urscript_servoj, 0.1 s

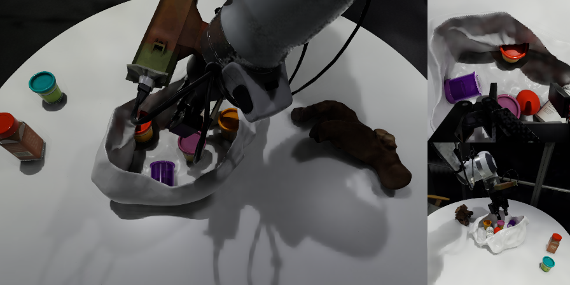R joints 8 62 -1 -64 -30 113 -55, 722 -10 124, -10 -49 -87, -98 21 0, 60. Camera 1008 52 563, -46 0 -89, -1 100 0
servoj([0.1428, 1.0776, -0.0158, -1.1128, -0.5193, 1.9698, -0.9674])
rq_move(74)

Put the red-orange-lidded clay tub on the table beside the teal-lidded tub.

servoj([0.1428, 1.0859, -0.0223, -1.1177, -0.5225, 1.9789, -0.9715])
rq_move(73)
